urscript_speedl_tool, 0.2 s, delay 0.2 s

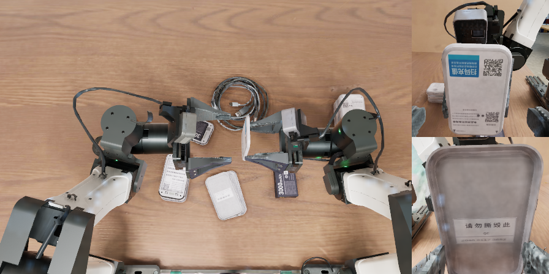R 72 691 227, -100 1 1, 1 3 100, 59. L 20 664 226, 100 0 0, 0 -2 -100, 75. Camera 890, -2 95 33, 100 2 0

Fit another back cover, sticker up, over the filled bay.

speedl(in_tool([0.000, 0.000, 0.000, 0.00, 0.00, 0.00]), a=5) # right
rq_move(111) # right
speedl(in_tool([0.011, -0.001, 0.076, 0.00, 0.00, 0.00]), a=5) # left
rq_move(53) # left
